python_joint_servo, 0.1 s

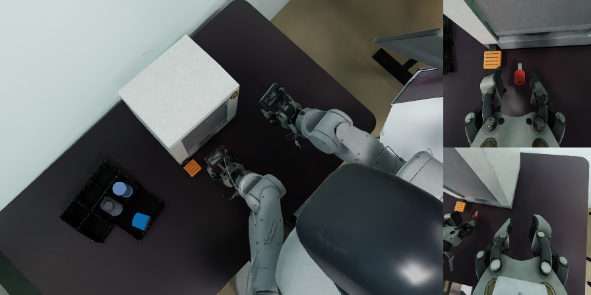R joints -98 -69 85 -133 -76 11 63, 407 -224 172, 76 9 -64, 12 -99 0, 37. L joints 82 -97 -45 -88 107 43 -50, 408 1 48, 75 9 -66, 0 -99 -13, 51. Camera 253 126 1334, 14 -13 -98, -70 -71 0
right.servo_j([-1.706, -1.211, 1.482, -2.317, -1.328, 0.200, 1.095])
right.gripper.move(0.037)
left.servo_j([1.436, -1.699, -0.789, -1.538, 1.864, 0.754, -0.881])
left.gripper.move(0.051)

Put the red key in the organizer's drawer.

right.servo_j([-1.705, -1.211, 1.482, -2.318, -1.329, 0.199, 1.094])
left.servo_j([1.429, -1.698, -0.793, -1.496, 1.831, 0.742, -0.842])
left.gripper.move(0.040)
